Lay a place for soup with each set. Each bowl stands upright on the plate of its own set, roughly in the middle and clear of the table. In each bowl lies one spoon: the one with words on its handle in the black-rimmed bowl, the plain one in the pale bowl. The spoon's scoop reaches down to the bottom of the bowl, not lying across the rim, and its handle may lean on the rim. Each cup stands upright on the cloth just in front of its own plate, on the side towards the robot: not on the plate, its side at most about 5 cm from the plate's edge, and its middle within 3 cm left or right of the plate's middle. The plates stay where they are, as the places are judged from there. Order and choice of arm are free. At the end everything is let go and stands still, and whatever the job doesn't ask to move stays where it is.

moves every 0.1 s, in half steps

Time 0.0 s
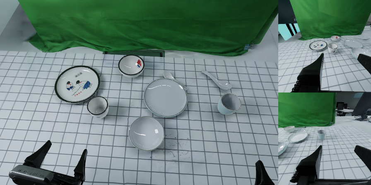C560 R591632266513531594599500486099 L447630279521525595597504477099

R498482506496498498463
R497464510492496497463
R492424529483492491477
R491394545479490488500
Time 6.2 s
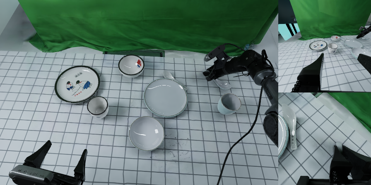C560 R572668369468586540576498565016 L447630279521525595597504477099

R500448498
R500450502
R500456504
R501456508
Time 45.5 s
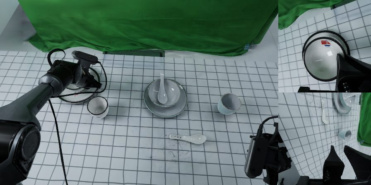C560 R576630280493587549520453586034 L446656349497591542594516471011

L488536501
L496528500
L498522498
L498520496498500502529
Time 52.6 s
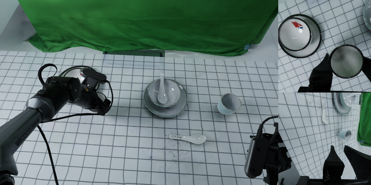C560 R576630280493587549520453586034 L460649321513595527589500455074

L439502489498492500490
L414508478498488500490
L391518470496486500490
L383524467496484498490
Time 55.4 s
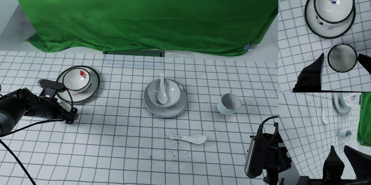C560 R576630280493587549520453586034 L429652315509595529596500471091

L529394486500516502464
L565408479498532502478
L598424476496544504500
L628452470494558504500
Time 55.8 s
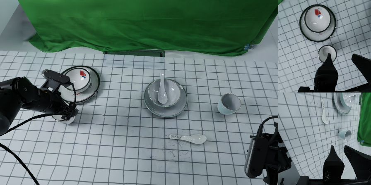C560 R576630280493587549520453586034 L440639312514596526589499455063

L642470469494566506500
L648488467494568506500
L648496467497570508500
L646510469497568508500
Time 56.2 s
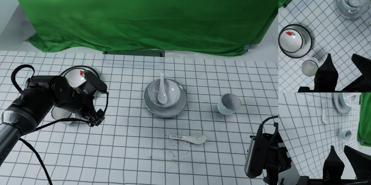C560 R576630280493587549520453586034 L465637307520596517566500425063

L646518469497568508500
L644526471497566508500
L644528471499562508500
L642534473501558508500
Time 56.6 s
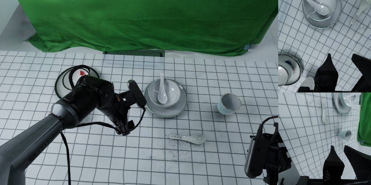C560 R576630280493587549520453586034 L489643302521597507536499407063

L642536473501556508500
L643538477503554508500
L645538477502552506500
L635536476502546506500
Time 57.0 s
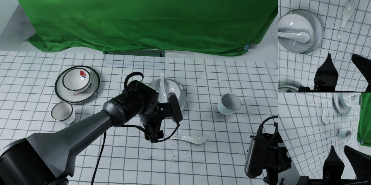C560 R576630280493587549520453586034 L514650299520598501507500400063

L624532474502542506500
L593522479502532506500
L565512483502524506500
L531502492500514506500
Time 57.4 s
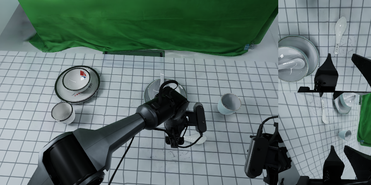C560 R576630280493587549520453586034 L529656296519598498491500400063

L514496495500508504500
L502494496500504504500
L500494496
L500492496
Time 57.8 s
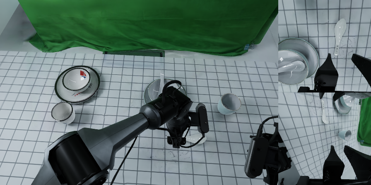C560 R576630280493587549520453586034 L530656296518598498490499401063

L500492496
L500494496
L500496498
hold
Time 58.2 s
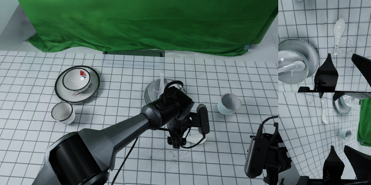C560 R576630280493587549520453586034 L530655296517599498489500401063

hold
hold
hold
L502510500502502500480
L504522500502502500480
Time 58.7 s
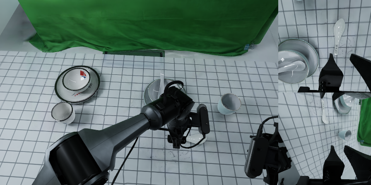C560 R576630280493587549520453586034 L530655296516599498488500401049

L506548500500502500490
L506574500
L508582499
L508578499
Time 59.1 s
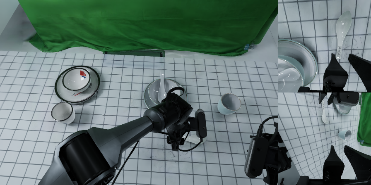C560 R576630280493587549520453586034 L530665296515599498487500401044

L508554499
L508538499
L506522498
L506520498
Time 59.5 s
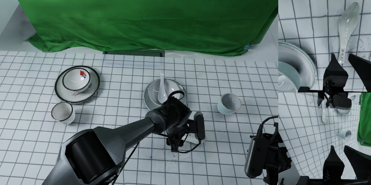C560 R576630280493587549520453586034 L531669296515599498486500401044

L506520498500500496485
L506520498500500496485
L504520498500498498492
L500520500
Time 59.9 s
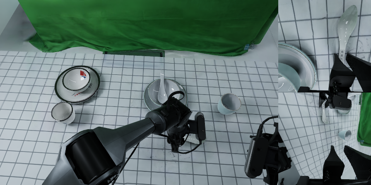C560 R576630280493587549520453586034 L532669295516599498486500401030

L500520500
L500520500
L500520500500498498471
L500520500500498498471
L498520500500498500486
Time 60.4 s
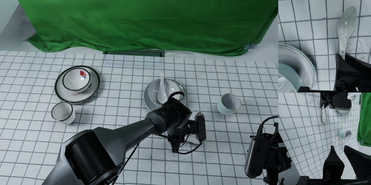C560 R576630280493587549520453586034 L532669295517599498486500401015

L498520500498498500486
L498520502498498500486
L496502500
L496484500
L496462500
L496442500
L498446502
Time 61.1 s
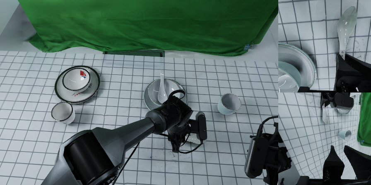C560 R576630280493587549520453586034 L532665295516599497485499401015

L498460504
L498476504
L496484504
L498484504
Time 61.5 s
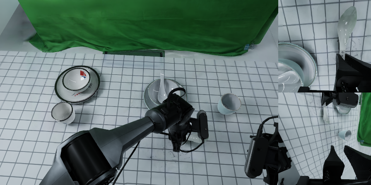C560 R576630280493587549520453586034 L532663295516599497486499401015

L498484506
L498486506
L498490504
L498494502
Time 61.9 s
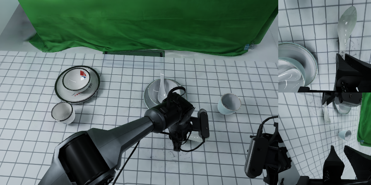C560 R576630280493587549520453586034 L532662295517599497486500401015

hold
hold
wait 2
L485496509504502502490
L469490518506502504490
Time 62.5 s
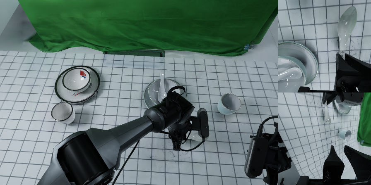C560 R576630280493587549520453586034 L531660296517599499486501401015

L434478535513504509490
L405472549515508515490
L380462561519510519490
L367456568520510521490
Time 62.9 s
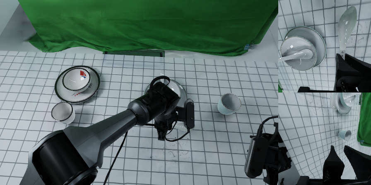C560 R576630280493587549520453586034 L517654305511599508484509402015

L361454569520510523490
L361454569520508525490
L361456569518508529490
L361458569516508529490
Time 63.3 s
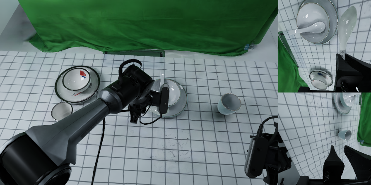C560 R576630280493587549520453586034 L494645318499598519480519404015

L359462569514508531490
L359462569512508531490
L359464571510508531490
L359462575510508531490
